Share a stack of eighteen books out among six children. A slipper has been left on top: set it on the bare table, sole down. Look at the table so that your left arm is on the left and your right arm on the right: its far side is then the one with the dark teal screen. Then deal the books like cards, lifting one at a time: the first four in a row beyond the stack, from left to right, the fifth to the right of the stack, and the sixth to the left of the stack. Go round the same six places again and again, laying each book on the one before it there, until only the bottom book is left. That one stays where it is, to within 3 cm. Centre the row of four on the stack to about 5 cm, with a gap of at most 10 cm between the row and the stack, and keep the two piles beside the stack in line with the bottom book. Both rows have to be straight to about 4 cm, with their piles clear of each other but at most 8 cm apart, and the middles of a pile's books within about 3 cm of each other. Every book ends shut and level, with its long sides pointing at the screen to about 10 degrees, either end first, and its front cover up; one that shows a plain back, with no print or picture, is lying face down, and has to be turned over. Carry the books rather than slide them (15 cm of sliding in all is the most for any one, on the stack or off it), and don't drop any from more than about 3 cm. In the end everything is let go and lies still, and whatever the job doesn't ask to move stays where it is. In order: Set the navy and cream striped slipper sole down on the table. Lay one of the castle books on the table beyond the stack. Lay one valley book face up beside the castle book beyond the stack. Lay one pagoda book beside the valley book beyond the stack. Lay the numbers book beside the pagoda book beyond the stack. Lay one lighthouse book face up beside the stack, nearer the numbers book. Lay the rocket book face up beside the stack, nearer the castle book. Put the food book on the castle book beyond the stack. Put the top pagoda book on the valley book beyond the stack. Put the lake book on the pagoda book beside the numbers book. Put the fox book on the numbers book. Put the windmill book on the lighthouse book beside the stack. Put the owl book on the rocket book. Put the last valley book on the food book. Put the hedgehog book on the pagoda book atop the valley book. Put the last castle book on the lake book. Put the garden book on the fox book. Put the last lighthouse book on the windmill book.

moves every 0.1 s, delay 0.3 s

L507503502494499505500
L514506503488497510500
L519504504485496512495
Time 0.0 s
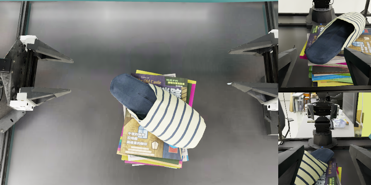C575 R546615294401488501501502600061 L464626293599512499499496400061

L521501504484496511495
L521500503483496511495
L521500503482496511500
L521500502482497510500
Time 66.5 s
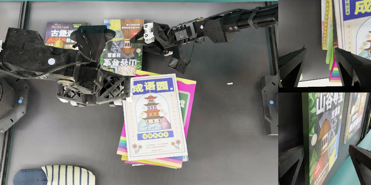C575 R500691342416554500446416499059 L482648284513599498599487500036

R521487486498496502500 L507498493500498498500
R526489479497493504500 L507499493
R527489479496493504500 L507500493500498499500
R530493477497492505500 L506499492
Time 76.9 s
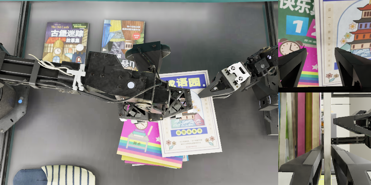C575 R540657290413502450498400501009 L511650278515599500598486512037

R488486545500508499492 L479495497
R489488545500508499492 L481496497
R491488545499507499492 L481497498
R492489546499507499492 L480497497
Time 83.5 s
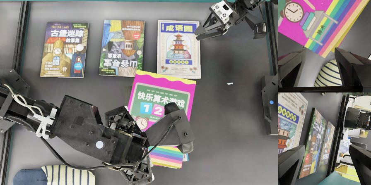C575 R543674340423534446472406480058 L497647258504600508536506407037

R475489471492487505500 L511499490502515500500
R477490473493487504500 L509498491501513500500
R478490472492487504494 L510499490501514500500
R477489471491486505494 L511498490501516500500
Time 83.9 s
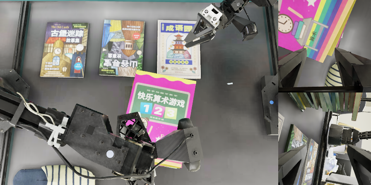C575 R534669332429524433483403483054 L500649255503599510518509402037

R481491475492488504500 L509498491501513500500
R483493476493489503500 L508500492501512500500
R485495479494490502500 L508501492501512500500
R486496480495491502500 L508501492501511500500
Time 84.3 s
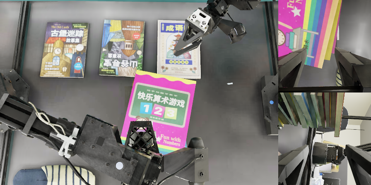C575 R526664323439512422493401490049 L503651252502599512500512401037

R491499485496493501500 L506498495500507499500
R493503487497496499500 L504499497500504499500
R494504489498497499500 L504500498499503498500
R494503487499497499500 L504501498499503498500
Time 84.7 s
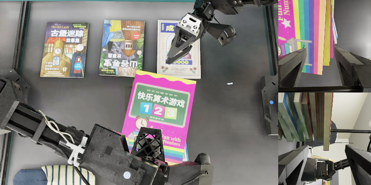C575 R520661317448504415499400496049 L505654250501599513487513402037

R494504488 L503501498499503499500
R495504488499498498500 L502503499
R496504489 L501504499
R496505489499498499500 L501504499500502499500
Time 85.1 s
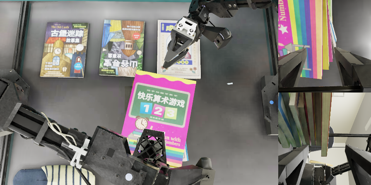C575 R518661314450502413501400497049 L506655249502599513483513402037

R497505490 L501502499
R498505493 L501500499
R499504495 L501498498
R499505496 L500496499
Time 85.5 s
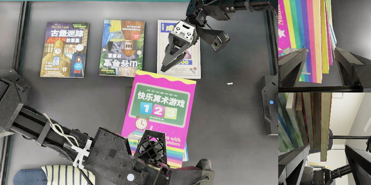C575 R517661311451501413501400498049 L506657249502599513482513403037

R499505496 L501496500
R499503497 L501496499
R500502499 L501496500
L501496500
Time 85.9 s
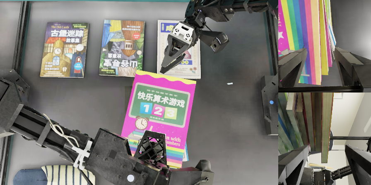C575 R516661310452501412501400498049 L506658249502599513481513403037

L500497499
L501496500
L501497500
L500498500
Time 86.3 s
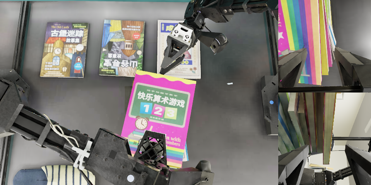C575 R516662310452501412500400498049 L506658249502599513481513403037

L501497501
L500498500
L500497500
L500497500
L500497500
L500497500
L500498500
L500498500
L500498500
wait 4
L500504500
L500506500
L500510500
L500509500
L499509500
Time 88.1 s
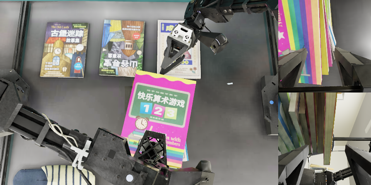C575 R516662310452502412500400498049 L506657249503599513481513403037

L498509500
L499507500
L499506500
L499507500
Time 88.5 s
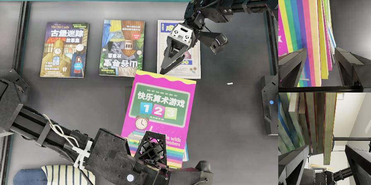C575 R516662310452502412500400498049 L506660248503599513480513403037

L499508500
L499508500
L499509501
L499510500
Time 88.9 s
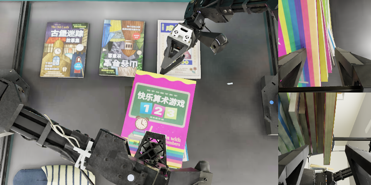C575 R516662310452502412500400498049 L506661248503599513480513403037

L499511500
L500500500500500500500
L500500500
hold
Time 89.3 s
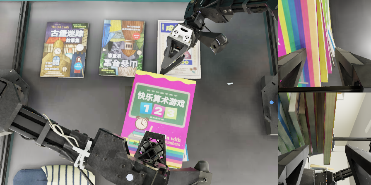C575 R516662310452502412500400498049 L507661248504599512480513403037

hold
L502501507
L502501513
L504501518
L505501523
L505502525
L504502523
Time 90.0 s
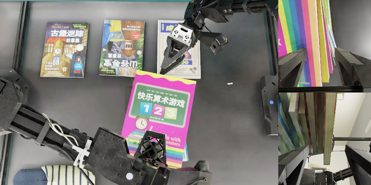C575 R516662310452502412500400498049 L507661249504599512479513403037

L504502520
L503502516
L504502517
L503503518
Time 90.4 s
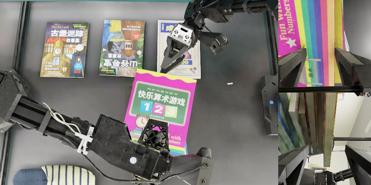C575 R516662310452502412500400498049 L508661255505599512479512403037

L503502519
L504503519
L504503519
L504502519
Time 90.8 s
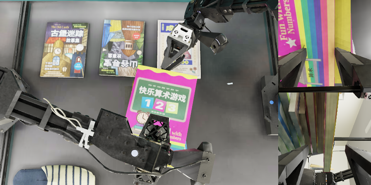C575 R516662310452502412500400498049 L509661258505599511478512403037

L503502515
L503503513
L502503511
L501503510
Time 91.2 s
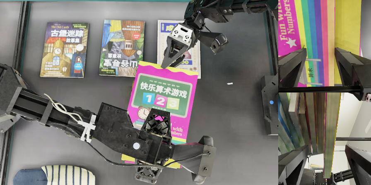C575 R516662310452502412500400498049 L509661260505599511478512403037

L501503510
L502503510
L501502510
L501502507
L500502503
hold
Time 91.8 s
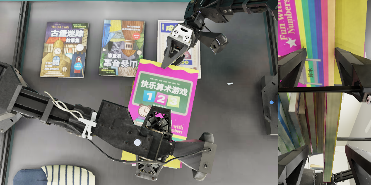C575 R516662310452502412500400498049 L510661262504599512479512403037

hold
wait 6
R500499499500500500460
R500498499499500500460
R500498500499500500466
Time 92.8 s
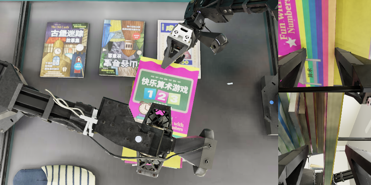C575 R516662310452502412500400498049 L510661263504599512480512403037

R500498500500500500485
R500496499500500499488 L497487494
R500493500500500499488 L495473488
R500492500501500500488 L496472487
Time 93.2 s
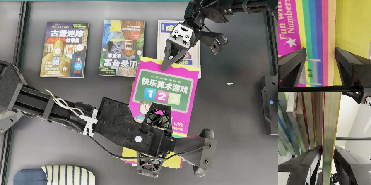C575 R516662310452501412500400499013 L510661263504599512480512403037

R502480500501501500490 L489473477
R502469501500503500490 L480474469
R505468503499509501490 L471475463499503497500
R506473505499515502490 L465480462498503498500
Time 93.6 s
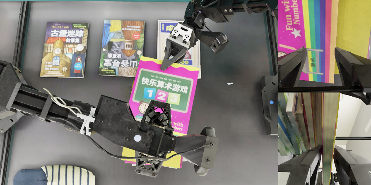C575 R516661310452501412499400499013 L508656264502599513481513403037

R505480507499515502490 L469488469498502499500
R505482506499516502490 L468493472
R505483505498517502490 L464495474
R505484504498516502490 L467495475
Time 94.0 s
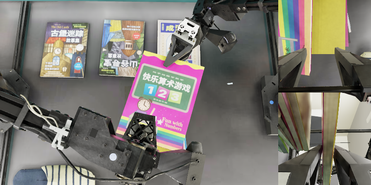C575 R518654310444502417497400500013 L500649256503599513481514403037

R504484504497516503490 L465496474499503499500
R504484503497518503490 L461498476
R503486502497516503490 L465499479
R504486502497516503490 L463499481
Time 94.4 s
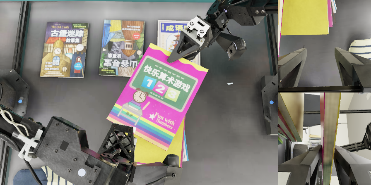C575 R520650311430500429498400502013 L489648250504599513482513403037

R504487502496517503490 L460502482
R503488501496515503490 L465502484
R503488500495517503490 L478500487
R504487499494519503490 L489502490
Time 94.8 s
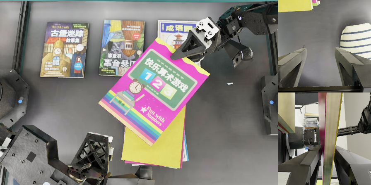C575 R522647311417497444500400505013 L478648246504599513481514403037

R506487498493521504490 L494501492
R507490500492522503490 L495501492
R509492502491522503490 L496501492
R510494505491522503490 L496501491
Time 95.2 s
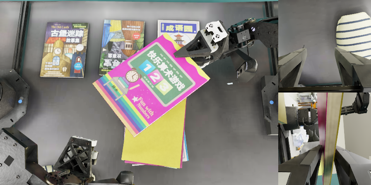C575 R524645312407493464503401510013 L471648244505599513481514403037

R512497507490521502490 L496500493
R513499508490521502490 L497500494
R515502511490521501490 L499500497
R516505512490522500490
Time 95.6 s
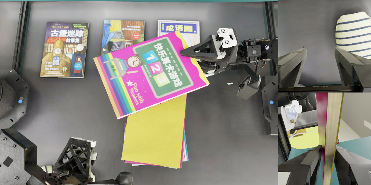C575 R527643312401489491509402518013 L471648244505599513480513403037

R517508514490522499490
R518510514490521499490
R519512516491521499490
R520513517491521498490
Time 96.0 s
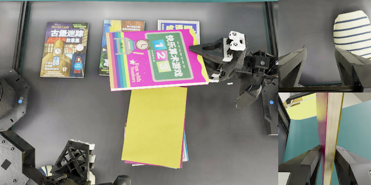C575 R533645316402491519514404525013 L470648243505599512480513403037

R521515516492521497490
R521515516492521496490
R522517515493520495490
R522518514493520495490
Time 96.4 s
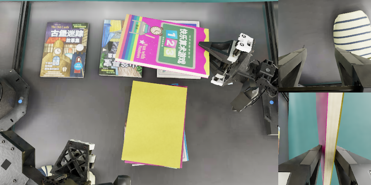C575 R540651321410498544518407531013 L470648243504599512480513403037

R523518513495521494490
R522519510496520492490
R522518508497520492490
R520517507497520492490
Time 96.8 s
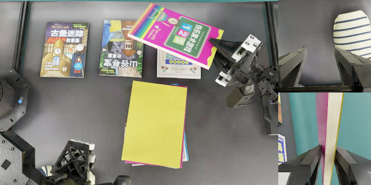C575 R549657326425509566520408535013 L470648243505599512480513403037

R520515505498520491490
R520515503498520491490
R520514500498519491490
R520513498499519490490
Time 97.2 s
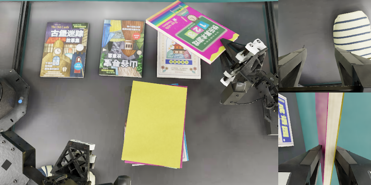C575 R559664330447520582518408535013 L470648243504599512480513403037

R521512496500519489490
R521511494500518489490
R520510492500518488490
R520509491500518488490
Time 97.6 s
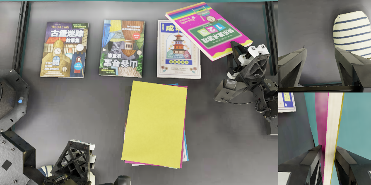C575 R568670330472529592515407534013 L470648242504599512480513403037

R520509490500518488490
R519508488501518487490
R516510489501516488490
R511510490501513490490
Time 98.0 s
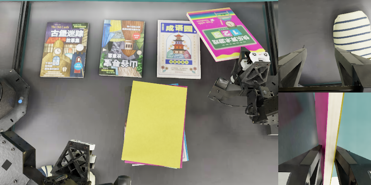C575 R576674327499533594510406533013 L470648242504599512480513403037

R506508493501508493490
R504507497501504495490
R501507499502502497490
R500508499502501497490
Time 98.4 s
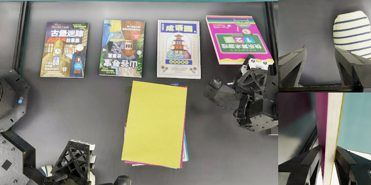C575 R582678323522533592505406533013 L470648242504599512480513403037

R500508500
R500509500
R500509499501501499490
R499508500
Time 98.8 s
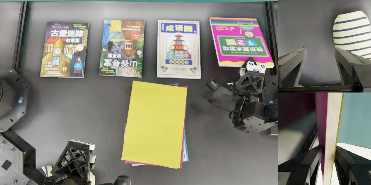C575 R583680322527532591502405532013 L470648242504599512480513403037

R499505500
R499502501
hold
hold
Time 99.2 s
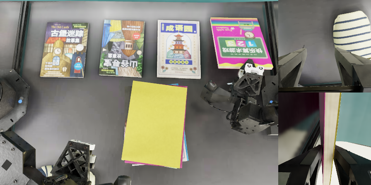C575 R583683322528531591502405532013 L470648242504599512480513403037

hold
hold
hold
hold
hold
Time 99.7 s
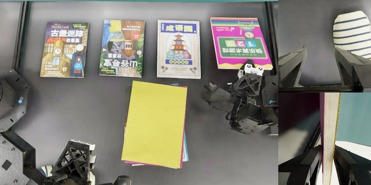C575 R583683322528531591502405532013 L470648242504599512480513403037

hold
hold
hold
R498502495 L502499499
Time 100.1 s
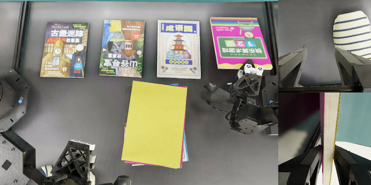C575 R583683322528531591502405532013 L470648242504599512480513403037

R496504490500499500490 L506500500
R497508491496499502514 L508500500
R499511495493499504500 L509500500500499500500
R501512498491500505513 L510500502
R503511500490501505500 L510500502
R505511501490501505516 L510501503
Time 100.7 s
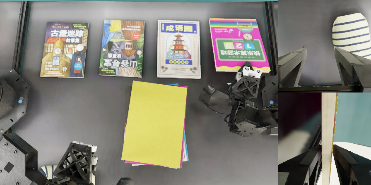C575 R582685320527533590503406533019 L472648241505599512480513403037

R504512501490501505515 L510501503
R504512501490501505522 L511501503500499501500
R504511501490501505515 L511500503
R504507491493501503511 L510500503
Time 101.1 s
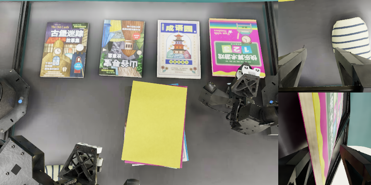C575 R581690319524545586509411544038 L474648241505599512480513403037

R504503481495501502500 L510500502
R502499470 L510500502
R500496464 L510500503
R499485473498500502500 L509500503500499500500
